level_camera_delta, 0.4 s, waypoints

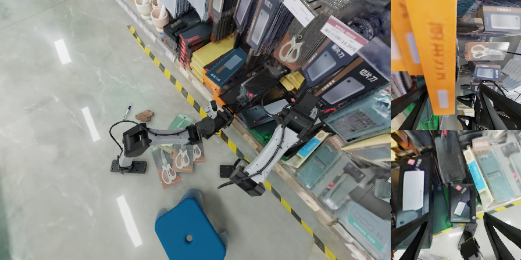R 382 663 244, 46 87 16, 34 -1 -94, 98. L 169 696 359, 78 -4 62, -4 -100 -1, 89. Camera 964, -2 94 35, 100 3 0

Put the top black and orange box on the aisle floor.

R500500500 L497513504498501506458
